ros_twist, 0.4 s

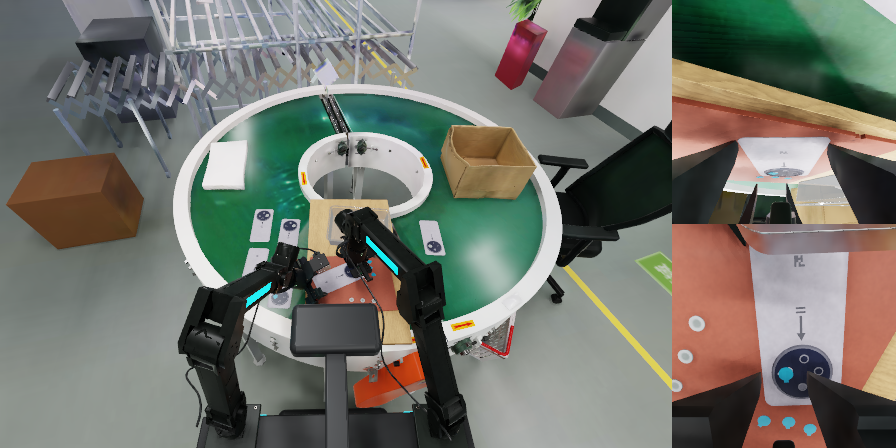R 402 -53 90, 0 0 -100, 92 39 0, 37. L 368 54 70, 29 -59 -75, 90 44 0, 74. Camera -104 27 922, 64 -2 -76, -1 -100 2

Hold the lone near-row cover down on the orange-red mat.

right_twist: {linear: {x: 0.003, y: -0.003, z: -0.006}, angular: {x: 0.00, y: -0.01, z: 0.00}}
right_gripper: {position: 0.020}
left_twist: {linear: {x: 0.001, y: 0.000, z: 0.002}, angular: {x: 0.00, y: 0.00, z: 0.00}}
left_gripper: {position: 0.058}
